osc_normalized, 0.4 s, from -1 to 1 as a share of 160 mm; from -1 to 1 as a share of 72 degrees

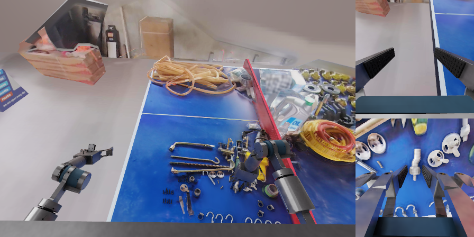R 396 -310 19, 0 -1 -100, -31 -95 1, 37. L 570 401 101, 72 2 -69, 2 -100 0, 93. Base. Camera 54 3 898, 69 -1 -73, 1 -100 2

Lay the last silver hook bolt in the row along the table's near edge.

[-0.015, 0.004, 0.021, -0.001, 0.004, 0.003, 0.13, 0.000, 0.000, 0.000, 0.000, 0.000, 0.000, -0.99, 0.000, 0.000, 0.000]
